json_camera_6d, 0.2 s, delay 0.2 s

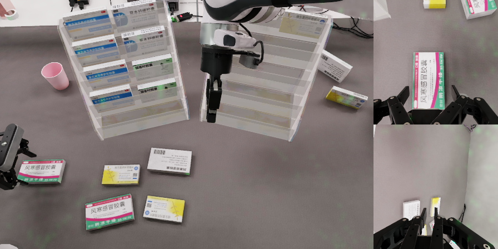R 63 -21 688, -6 95 32, -3 32 -95, 20. L -484 142 822, 29 49 82, 1 86 -51, 89. Camera 799, -4 -52 -86
{"right": {"position": [0.063, -0.021, 0.688], "rotation": [0.997, 0.070, -0.010, -0.032, 0.319, -0.947], "gripper": 0.020}, "left": {"position": [-0.484, 0.142, 0.822], "rotation": [0.957, -0.161, -0.242, 0.015, 0.859, -0.513], "gripper": 0.089}}

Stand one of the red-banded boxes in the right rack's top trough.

{"right": {"position": [0.063, -0.021, 0.688], "rotation": [0.998, 0.069, -0.011, -0.032, 0.318, -0.948], "gripper": 0.021}, "left": {"position": [-0.477, 0.148, 0.844], "rotation": [0.955, -0.160, -0.251, 0.009, 0.859, -0.512], "gripper": 0.088}}
